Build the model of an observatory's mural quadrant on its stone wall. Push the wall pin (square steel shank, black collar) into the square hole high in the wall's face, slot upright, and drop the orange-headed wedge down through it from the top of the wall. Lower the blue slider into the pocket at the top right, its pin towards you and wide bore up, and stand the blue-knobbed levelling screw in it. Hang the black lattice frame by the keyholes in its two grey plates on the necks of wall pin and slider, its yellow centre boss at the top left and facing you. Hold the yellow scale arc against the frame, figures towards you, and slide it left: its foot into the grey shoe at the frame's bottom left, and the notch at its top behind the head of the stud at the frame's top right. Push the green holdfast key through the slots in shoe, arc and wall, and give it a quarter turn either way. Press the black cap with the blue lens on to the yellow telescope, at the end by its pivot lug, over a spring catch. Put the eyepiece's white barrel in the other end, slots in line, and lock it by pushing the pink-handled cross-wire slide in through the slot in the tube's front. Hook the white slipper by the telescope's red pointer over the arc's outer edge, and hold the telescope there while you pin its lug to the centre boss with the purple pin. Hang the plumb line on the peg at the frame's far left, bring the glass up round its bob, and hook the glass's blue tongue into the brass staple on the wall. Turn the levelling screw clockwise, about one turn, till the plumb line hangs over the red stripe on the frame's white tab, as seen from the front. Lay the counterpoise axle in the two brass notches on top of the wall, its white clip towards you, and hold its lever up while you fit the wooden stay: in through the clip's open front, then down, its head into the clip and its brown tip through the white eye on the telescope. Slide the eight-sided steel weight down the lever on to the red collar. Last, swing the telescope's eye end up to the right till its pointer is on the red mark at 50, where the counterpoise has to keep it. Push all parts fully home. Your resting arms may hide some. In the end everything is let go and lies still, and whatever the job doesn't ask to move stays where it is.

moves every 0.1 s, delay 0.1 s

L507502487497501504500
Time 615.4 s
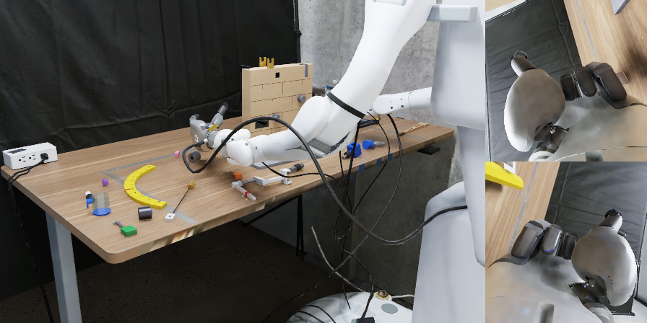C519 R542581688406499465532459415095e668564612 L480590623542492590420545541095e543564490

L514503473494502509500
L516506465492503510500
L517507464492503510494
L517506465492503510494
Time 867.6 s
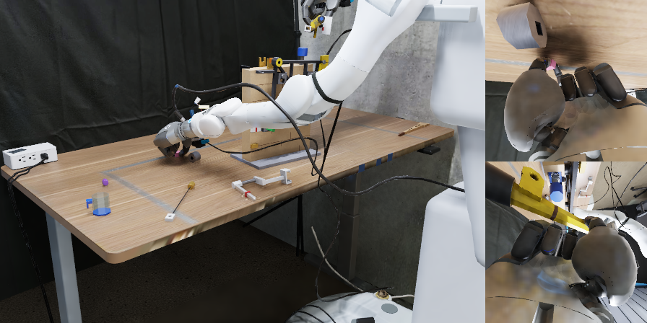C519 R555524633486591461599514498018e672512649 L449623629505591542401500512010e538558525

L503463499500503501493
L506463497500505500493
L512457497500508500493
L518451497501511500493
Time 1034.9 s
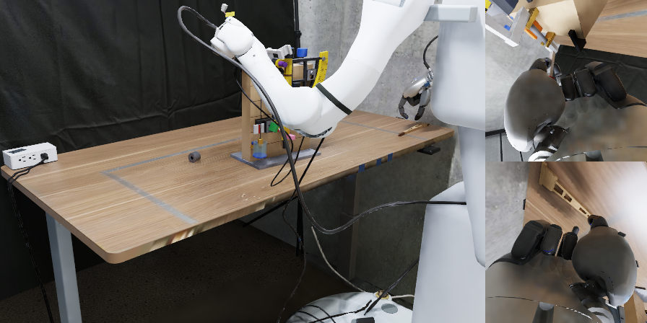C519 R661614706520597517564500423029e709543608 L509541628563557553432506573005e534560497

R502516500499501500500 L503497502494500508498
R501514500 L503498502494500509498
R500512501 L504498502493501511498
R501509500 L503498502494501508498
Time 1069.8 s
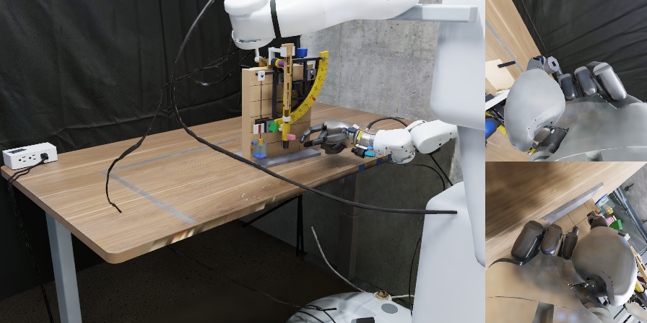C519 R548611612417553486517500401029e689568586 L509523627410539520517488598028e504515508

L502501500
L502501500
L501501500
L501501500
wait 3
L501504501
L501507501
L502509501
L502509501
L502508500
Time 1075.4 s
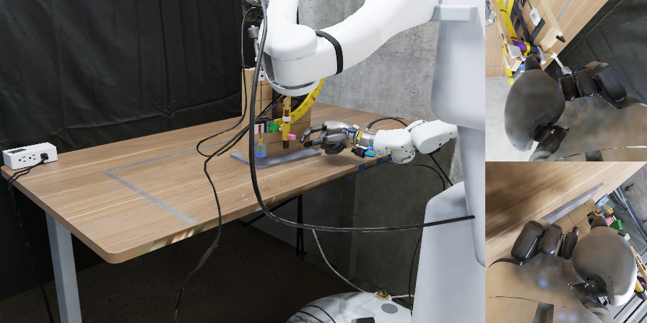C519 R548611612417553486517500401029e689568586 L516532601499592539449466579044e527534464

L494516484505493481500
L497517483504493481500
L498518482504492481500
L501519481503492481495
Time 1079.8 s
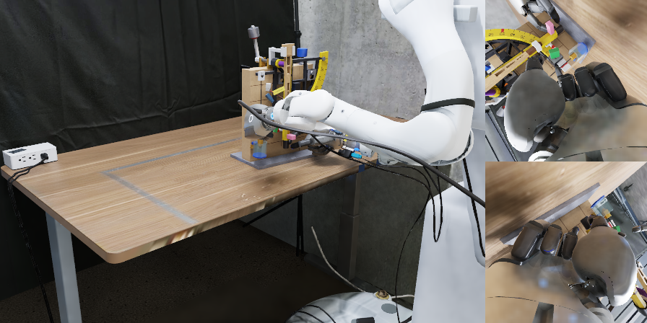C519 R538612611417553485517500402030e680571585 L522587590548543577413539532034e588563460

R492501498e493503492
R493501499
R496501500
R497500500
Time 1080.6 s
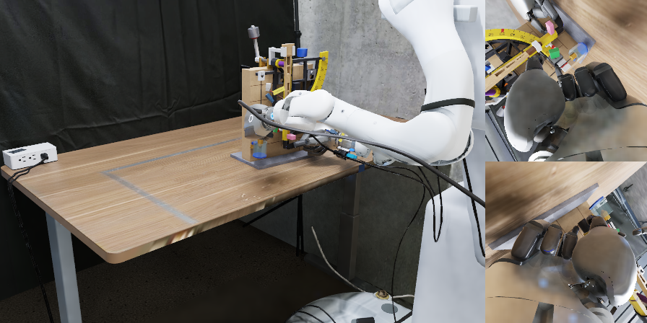C519 R534612610417553485518500402019e677572583 L522587590548543577413539532034e588563460

R499499500501500500490
hold
hold
hold
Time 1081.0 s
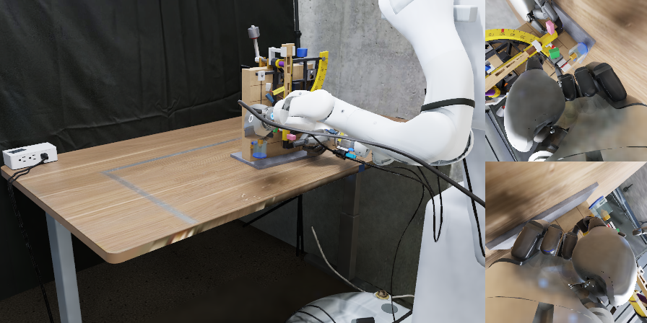C519 R534612610417553485518500402015e677572583 L522587590548543577414539532034e588563460

R500500499500500500504
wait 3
R504499503501505498500
R509499506503511496500
R518496511505508493500
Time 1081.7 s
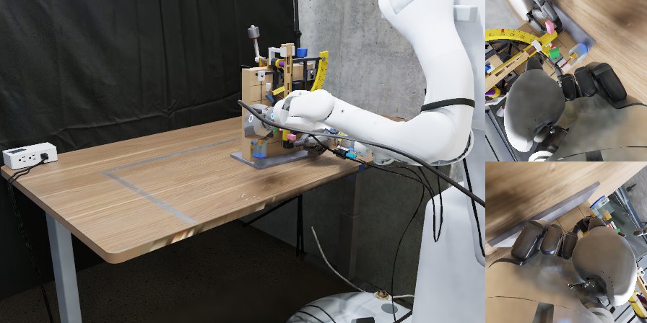C519 R535611611418556492511502401015e678572582 L522587590548543577414539532034e588563460

R524495515507503490500
R527492519508501488500
R526491518508500488500
R526489517508500489500
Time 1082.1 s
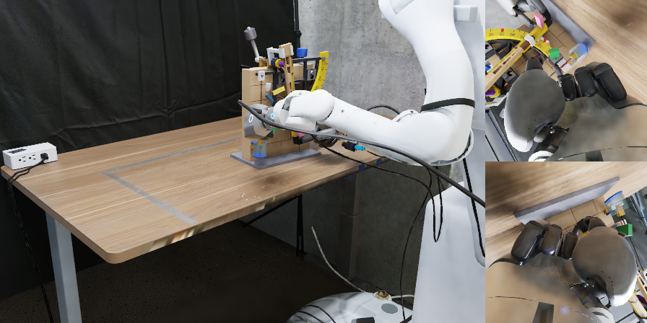C519 R545609617428569501510512401015e685570583 L522587590548543577414539532034e588563460

R526487517508500488500e521491508
R525486516508500488500
R524484516508500489500
R523483516508500488500
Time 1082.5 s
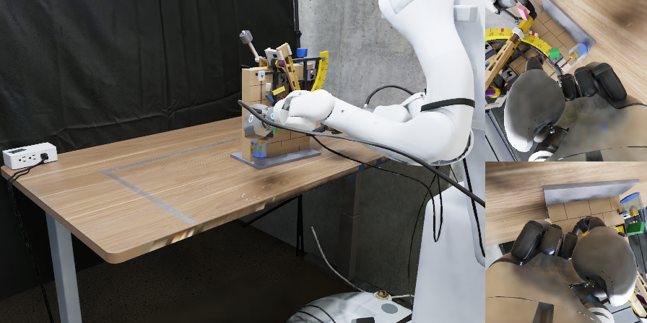C519 R555603624440580510513522403015e692566588 L522587590548543577414539532034e588563460

R522482515508500488500
R521480514508500488500
R520479513508500488500
R518478512507500489500
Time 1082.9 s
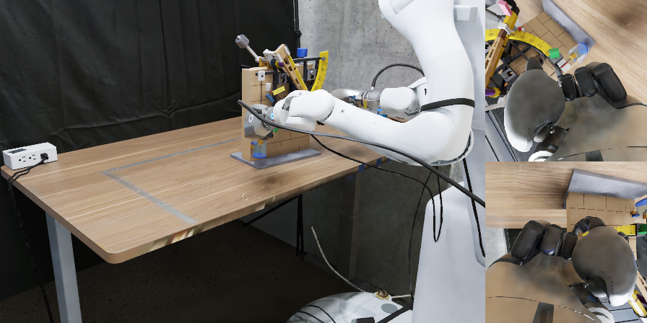C519 R564595631455587521517531407015e695562597 L522587590548543577414539532034e588563460

R516479511507500489500
R512482508506499491500
R508486506505499493500e498496510
R507487505504500493500e499499502
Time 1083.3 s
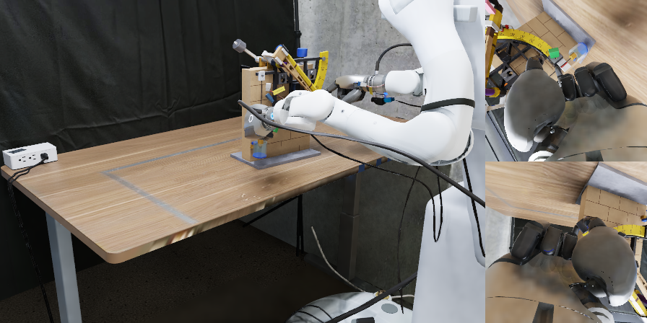C519 R570587635467590529522538410015e694558606 L522587590548543577414539532034e588563460

R508489504503500494500
R504494502501500497500
hold
hold
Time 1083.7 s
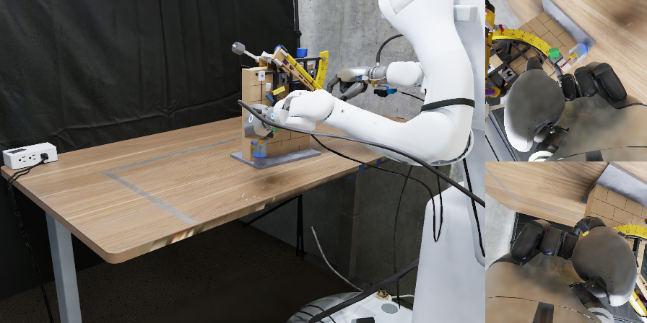C519 R572584636472590532523539411015e693558607 L522587590548543577414539532034e588563460

hold
hold
R500500500500500500529
R500500500500500500529
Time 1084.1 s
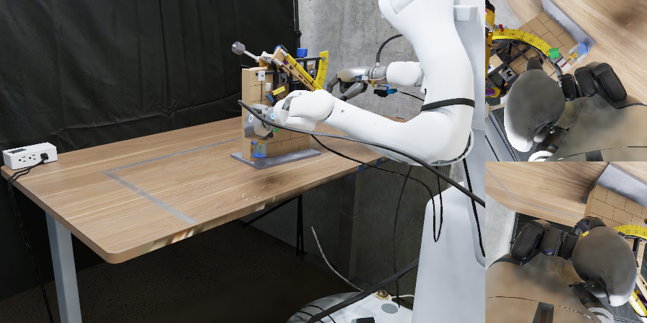C519 R572584636472590532524539411029e695557607 L522587590548543577414539532034e588563460

R507503503500500500514
R514506506e523494484
R519505509e529492479
R523507509
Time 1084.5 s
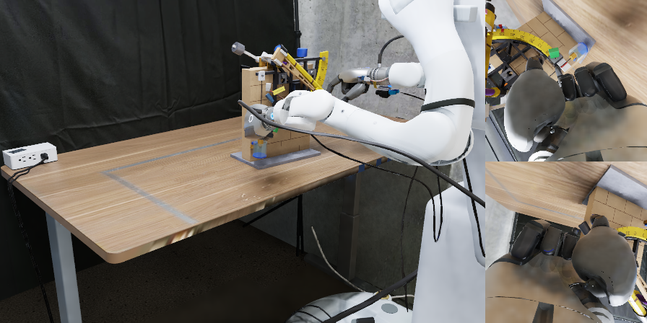C519 R576586637471591531524538411037e700555604 L522587590548543577414539532034e588563460

R524505504
R523503500
R517502498e520491483
R514502497e517494481
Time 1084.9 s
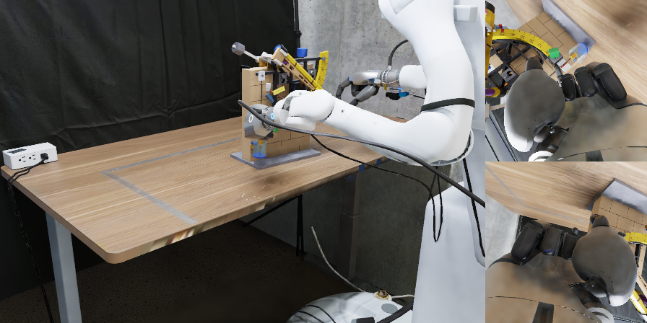C519 R582587637471590532524539411037e708551600 L522587590548543577414539532034e588563460

R514503497
R512502496
R509499497
R508500497e509496487
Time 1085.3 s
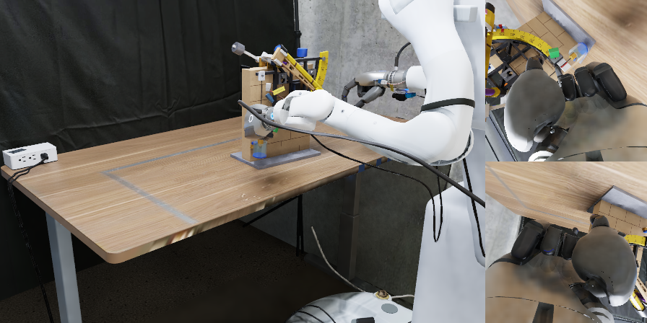C519 R587587636471590532524539411037e713549595 L522587590548543577414539532034e588563460

R508500497e509497485
R509502497
R507502498
R503499500
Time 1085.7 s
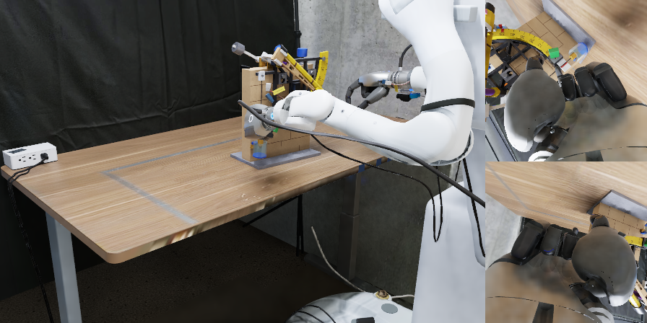C519 R589588635472591531524538411037e715547593 L522587590548543577414539532034e588563460

hold
hold
hold
hold
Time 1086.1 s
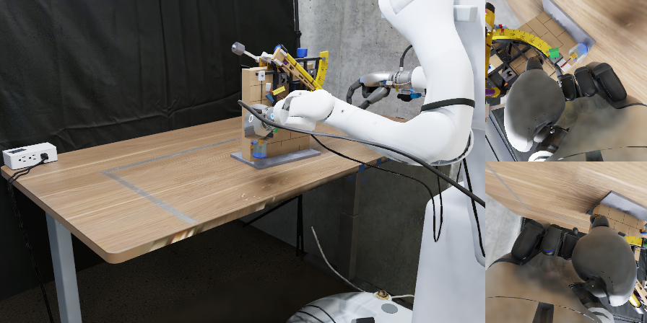C519 R589588635472591532524538411037e715547592 L522587590548543577414539532034e588563460

hold
hold
hold
L502495494502503493500
L504490489504507486500
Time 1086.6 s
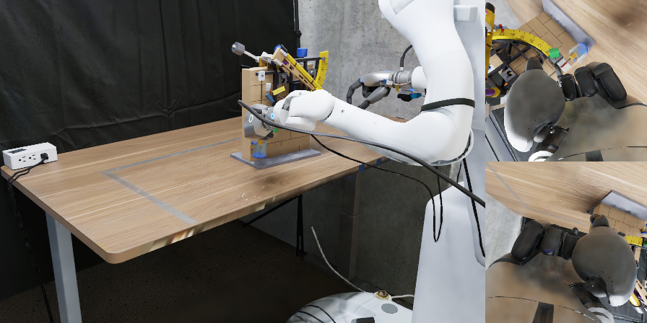C519 R590587635472591532524539411037e715547592 L525585589554537575418544537034e587563460

L500489485503507485500
L497489486503507485500
L498489488503507484500
L497490490503506484500
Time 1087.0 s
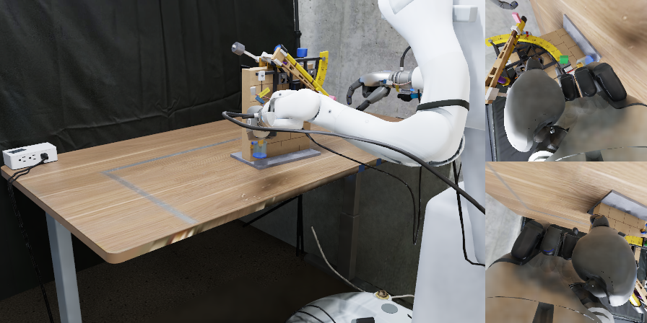C519 R590587635472590532524539411037e715547592 L526581584568521571434559547034e583564461

L497491493502506484500
L496492495502506484500
L496491497503506483495
L497492499503506483495
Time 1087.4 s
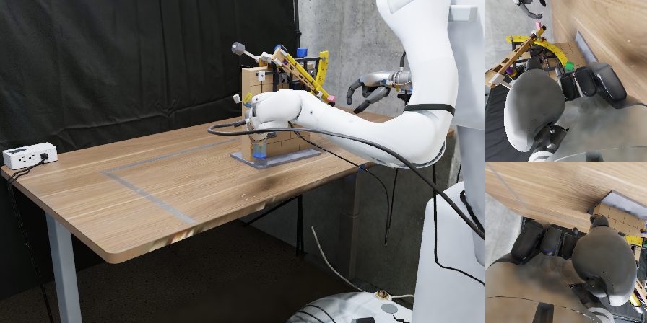C519 R589587635472590532524539411037e715547592 L526578582577499564455571555031e577565464

L498492499502507483500
L499491498502507484500
L500490498503507484500
L501489498503507483500
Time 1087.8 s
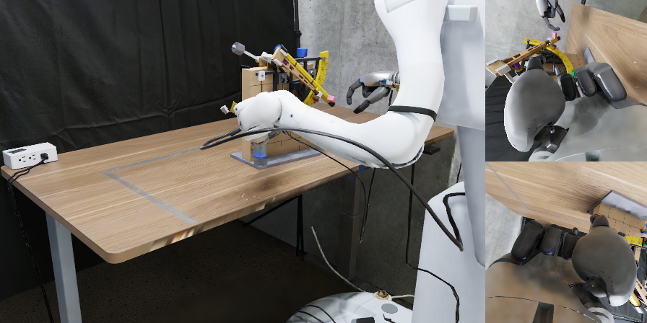C519 R589587635472590532524539411037e715547592 L528574582580477555480577561029e569567468

L501490500502507483500
L501489502501507483500
L501489504501507483500
L501489505501507483500
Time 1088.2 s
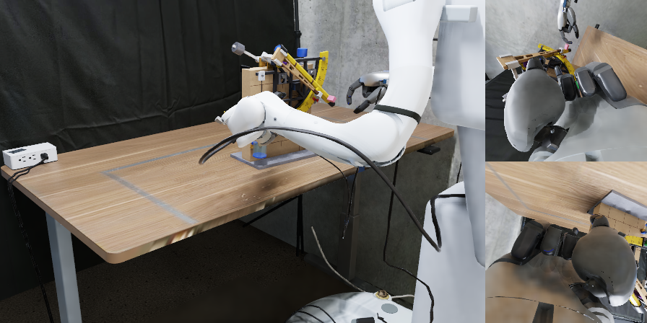C519 R590587635472590532524539411038e715547592 L528569582576453546509577564029e561567473

L500490508500507482500
L499490511499506482500
L498489514499506482500
L498489515499506482500e477496513
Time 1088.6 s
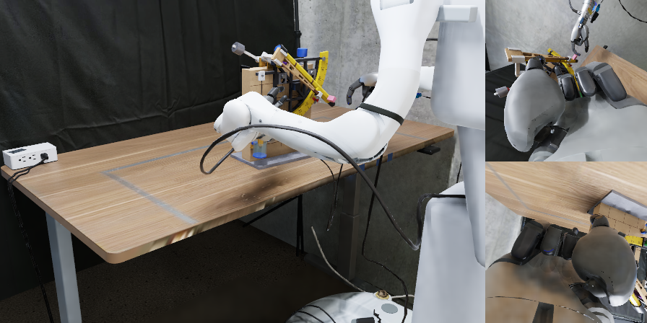C519 R589587635472590532524539411038e715547592 L528566586566437541531573561029e555567479

L497490517498505482500e477495514
L496494518496505482500
L496493519496505483500
L496492518497504486500
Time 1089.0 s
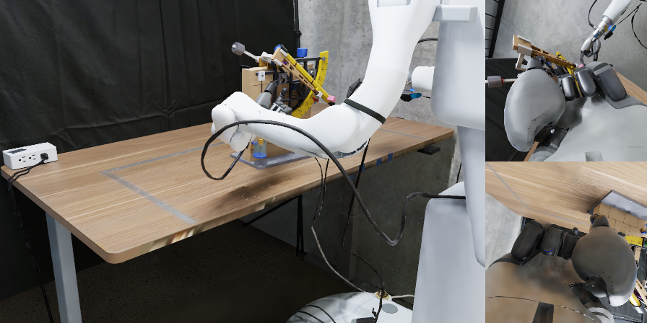C519 R590587635472590532524539411038e715547592 L527563592550423540554564555029e548566485

L496492515498503489500e482492508
L497497511498503492500
L498500509498502494500
L499499508498502494500
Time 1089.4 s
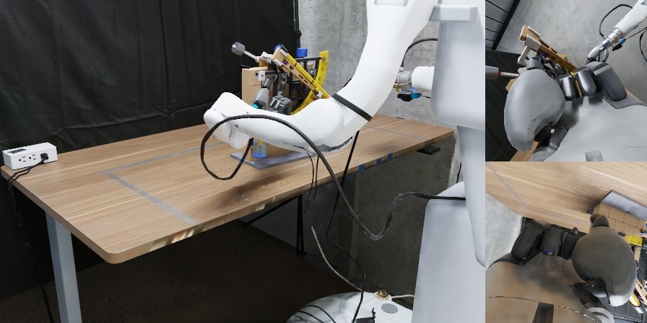C519 R589587635472590532524539411038e715547592 L526560598541418540564557552029e543564489

L499499507498502495500e488493500
L498500506498502495500
L498500506498502495500
L499499505498501496500
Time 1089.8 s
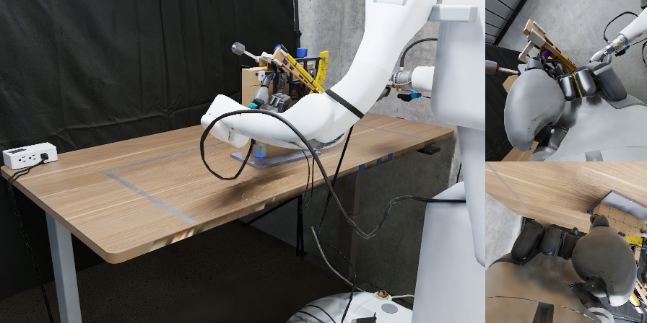C519 R590587635472590532524539411038e715547592 L526559600535415540569552550029e540562490

L500500502
hold
hold
hold
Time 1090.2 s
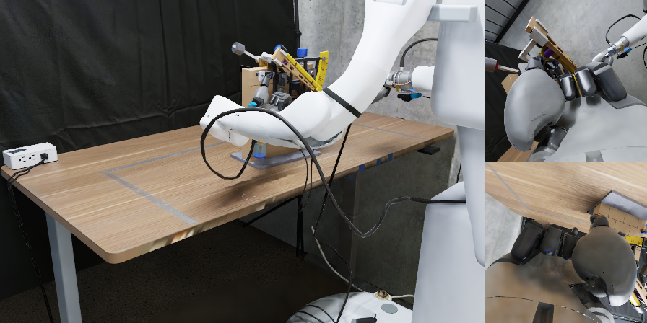C519 R590587635472590532524539411038e715547592 L526559601534415541570552549029e539562491

hold
L503495503
L506488506
L508486506
L508488505
L507490504
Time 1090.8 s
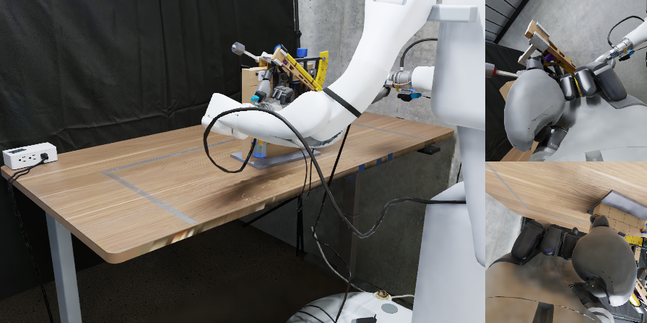C519 R589587635472590532524539411038e715547592 L528554603534416542570552549029e538561490

L505491503e494494492
L504491503e491492490
L505495503
L505498502
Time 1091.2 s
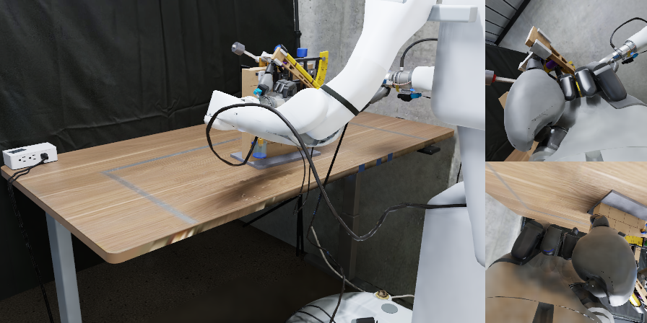C519 R589587635472590532524539411038e715547592 L529551605534415542570552549029e537560488

L502498501
L501499501501500501487e494494496
L501499502501500501487
L502500501500501500482
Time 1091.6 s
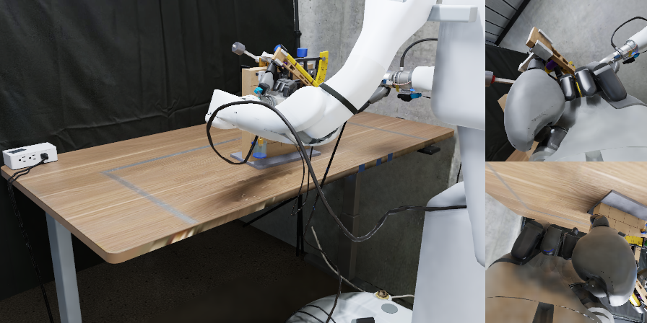C519 R590587635472590532524539411038e715547592 L529550606534416541569552550015e536559487

L502499500500501500486
L501499500500501500491
L501499500500501500491
L501498500500500500491
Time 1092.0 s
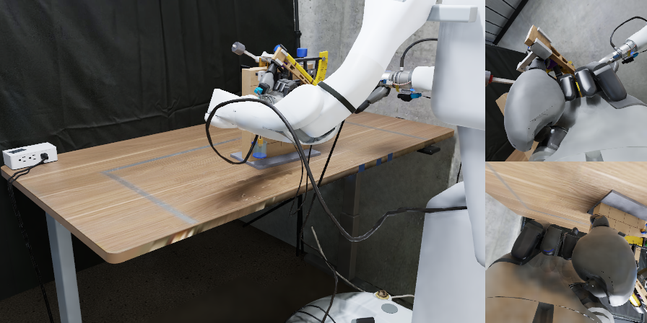C519 R590587635472590532524539411038e715547592 L529550606534416541570552549012e535558487

L500499502
L498499503
L497499504e487488496
L497499504e484485495
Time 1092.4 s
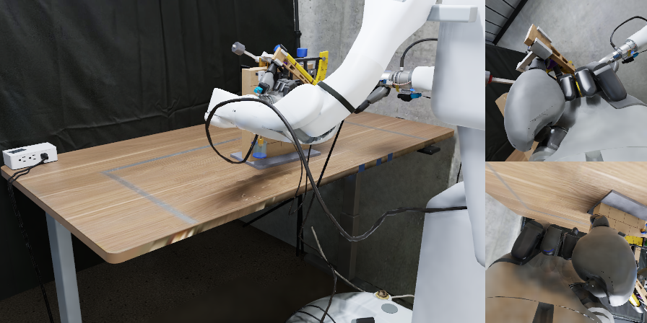C519 R589587635472590532524539411038e715547592 L529550606534415541570552549012e534557487

L498501503
L497500504
L497500504
L497500503e494494500
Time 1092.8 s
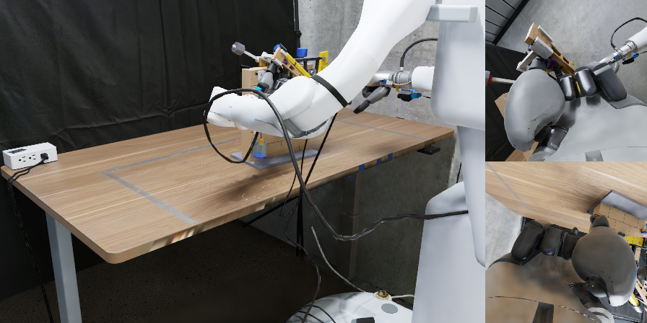C519 R589587635472590532524539411038e715547592 L529550607534415541571552548012e530554486

L497500503e494495499
L498500502
L498500502
L498500502
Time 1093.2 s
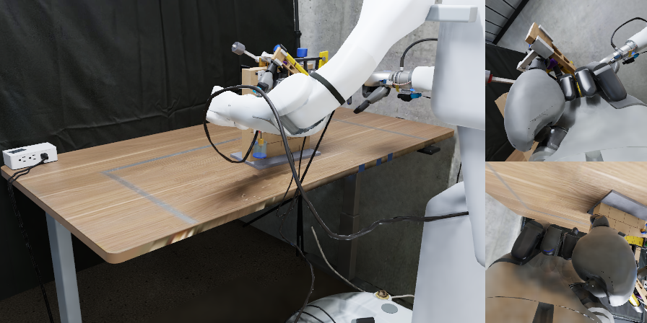C519 R589587635472590532523539411038e715547592 L529550607534415541571552548011e530553486

L498500502
L498500502
L498500502
L498500502
L498500502
L498500502
L498500502
L498500502
L498500502
L497500502500499500514
L497500503500499500507
L499500499500499501511
L502500495500500500509e495492490
L499508492e493490491
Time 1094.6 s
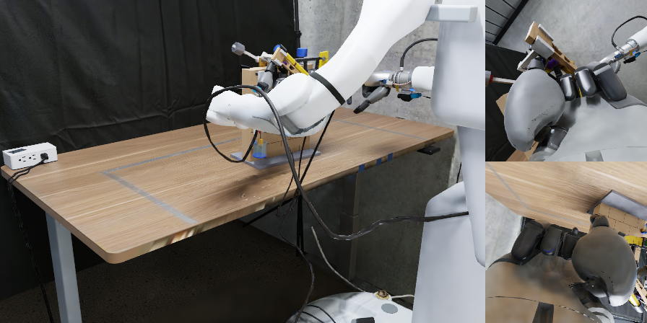C519 R589587635472590532523539411038e715547592 L529550607534415541570552549021e529553485

L496517491
L496513495
L495510496
L495510495
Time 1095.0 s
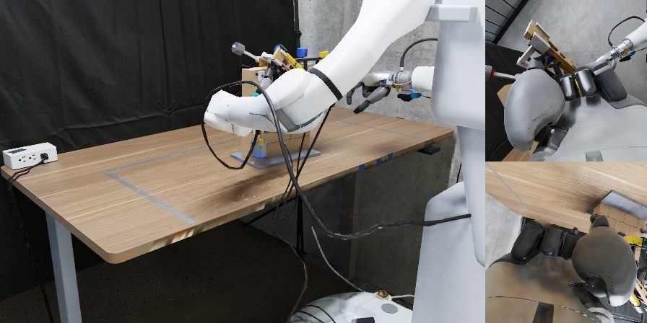C519 R589587635472590532523539411038e715547592 L528554604534415540571552549022e528551483

L494512496
L496507498e495494498
L497505498e494493498
L498506497
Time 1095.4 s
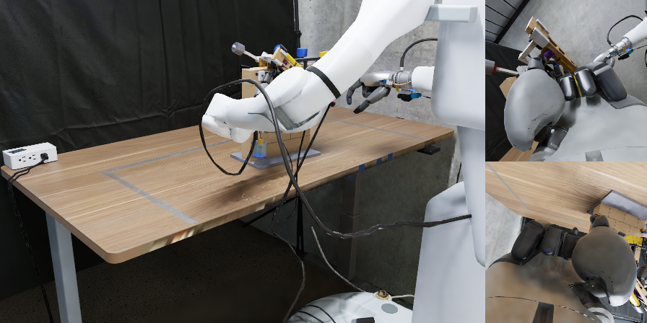C519 R589587635472590532523539411038e715547592 L526557602534415541570551549022e527550484

L497508497
L496508497
L496507497
L497505498
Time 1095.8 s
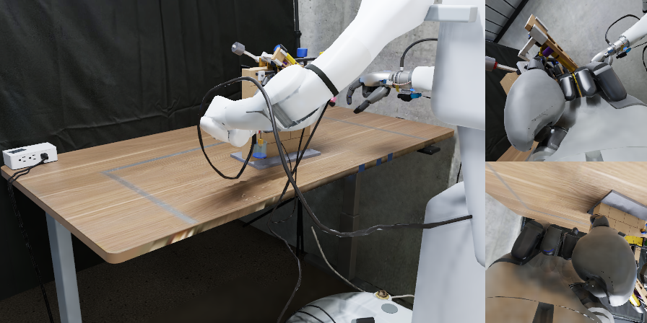C519 R589587635472590532523539411038e715547592 L525560601534415541570552549022e526549484

L498503500
hold
hold
hold
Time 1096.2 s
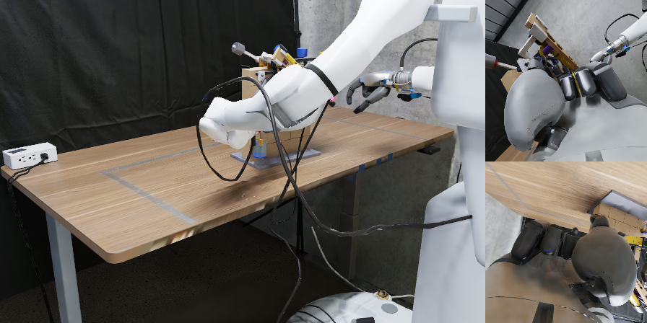C519 R589587635472590532523539411038e715547592 L525561601534415541570552549022e527549482

hold
L501499493505494505500
L502498486509489510500
L504500480509488511500
L504501480509488511500
L504500481510488512500
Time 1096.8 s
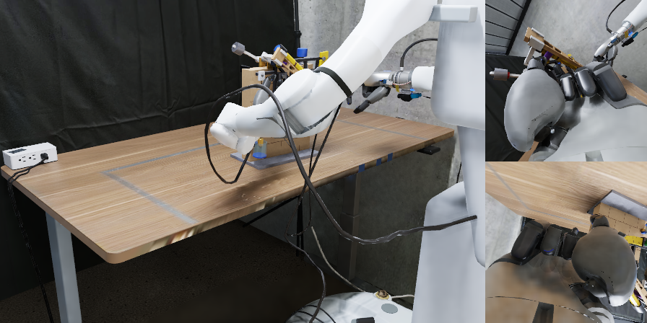C519 R589587635472590532523539411038e715547592 L525559595543416535549553569022e534551472

L504500483510488512500
L503499485510488511500
L503498486510488511500
L502498488510488511500
